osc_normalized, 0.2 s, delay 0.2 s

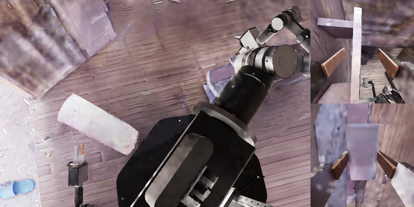R 57 -661 189, 11 18 -98, 87 -49 1, 52. L 437 165 134, 61 -78 13, -4 14 99, 62. Camera 90 16 1359, 14 -20 -97, -80 -59 0

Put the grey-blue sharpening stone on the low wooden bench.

[0.304, 0.138, 0.034, 0.030, -0.034, 0.039, 0.72, 0.000, 0.000, 0.000, 0.000, 0.000, 0.000, -0.70]
